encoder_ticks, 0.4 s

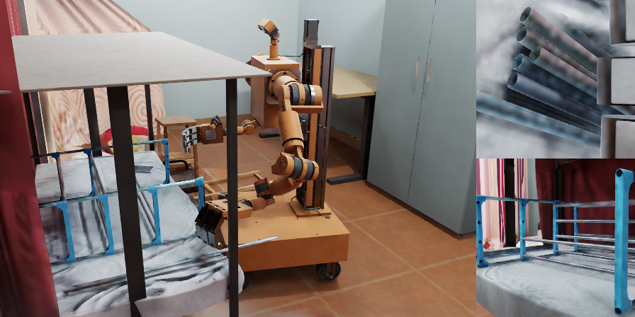R joints 54 -69 -85 -94 19 -27 90, 321 -323 217, -5 99 12, -59 -12 80, 114, tips -131 -31 146, -225 -161 110, -204 -194 105, -174 -219 94. L joints -93 -40 -22 98 72 -101 52, 420 574 77, 20 -9 -97, 18 98 -6, 35, tips -135 61 127, -131 103 125, -106 129 124, -83 154 110. Torso joints 358. Base. Camera 585 2128 964, -17 -92 -34, -98 18 0
2668,1264,1080,980,2264,1737,3070,114,-131,-31,146,-225,-161,110,-204,-194,105,-174,-219,94,993,1592,1794,3161,2871,894,2637,35,-135,61,127,-131,103,125,-106,129,124,-83,154,110,358,0,0,2048

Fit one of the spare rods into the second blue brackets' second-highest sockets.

2668,1264,1080,980,2264,1737,3070,114,-131,-31,146,-225,-161,110,-203,-194,105,-174,-219,94,953,1458,1810,3126,2753,675,2795,34,-135,61,127,-130,103,125,-105,129,125,-84,154,110,358,0,0,2048
